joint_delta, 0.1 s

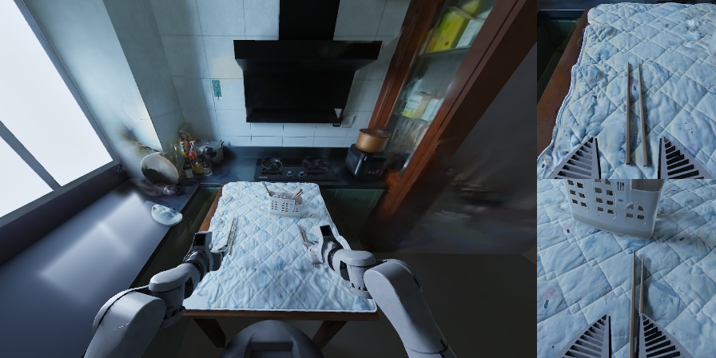R joints -74 -13 -6 -143 20 -73 -14, 462 -161 82, 69 12 -72, 19 -98 2, 27. L joints 86 11 -2 -149 -25 63 19, 435 232 101, 75 0 -67, 0 -100 0, 60. Base. Camera 53 23 699, 84 0 -55, 0 -100 0

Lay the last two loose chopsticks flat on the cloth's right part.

R444533515490453505524501 L500500500500500500500502 B500500500
